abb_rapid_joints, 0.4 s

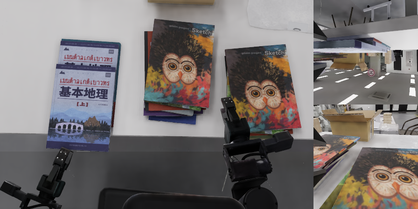R joints 20 -24 27 -113 -102 -19 -20, 382 -143 112, 84 23 -50, -48 -13 -87, 36. L joints 24 46 -45 -77 134 -14 -65, 217 305 34, 96 -28 -3, 2 -1 100, 36. Camera 138 31 1152, 22 2 -98, 9 -100 0
T_ROB_R: MoveAbsJ [20.4,-24.5,27.4,-113.2,-102.0,-18.9,-19.7], vmax, fine, tool0;
T_ROB_R: g_MoveTo 36.5;
T_ROB_L: MoveAbsJ [24.2,46.4,-45.5,-77.5,133.6,-14.4,-65.1], vmax, fine, tool0;
T_ROB_L: g_MoveTo 35.5;

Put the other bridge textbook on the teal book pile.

T_ROB_R: g_MoveTo 36.7;
T_ROB_L: MoveAbsJ [33.9,41.3,-41.2,-94.6,135.4,-32.8,-54.5], vmax, fine, tool0;
T_ROB_L: g_MoveTo 36.3;
